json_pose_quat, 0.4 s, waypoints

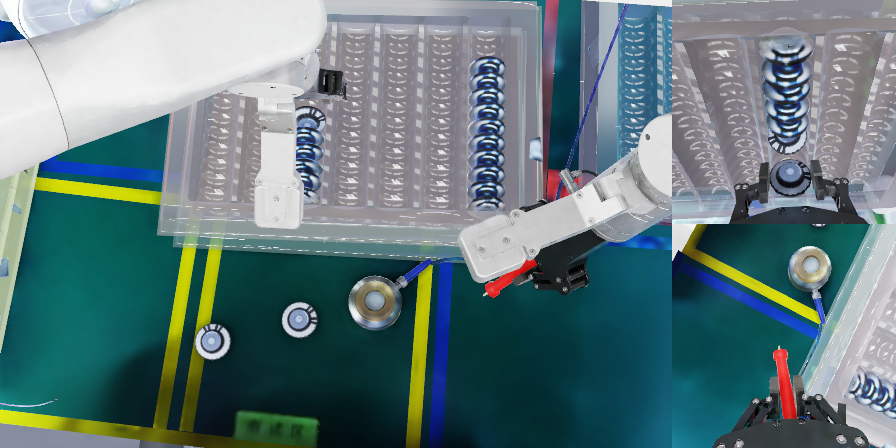R 306 -102 114, -22 36 -91, 86 52 0, 13. L 472 138 100, 23 2 -97, -7 100 0, 39. Camera 149 14 890, 23 9 -97, 12 -99 -6
{"right": {"position": [0.306, -0.102, 0.114], "rotation": [0.189, -0.480, -0.851, -0.104], "gripper": 0.013}, "left": {"position": [0.472, 0.138, 0.100], "rotation": [0.114, -0.036, 0.993, 0.004], "gripper": 0.039}}

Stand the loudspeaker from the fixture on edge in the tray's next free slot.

{"right": {"position": [0.306, -0.102, 0.113], "gripper": 0.000}, "left": {"position": [0.456, 0.137, 0.088], "rotation": [0.113, -0.036, 0.993, 0.004], "gripper": 0.000}}
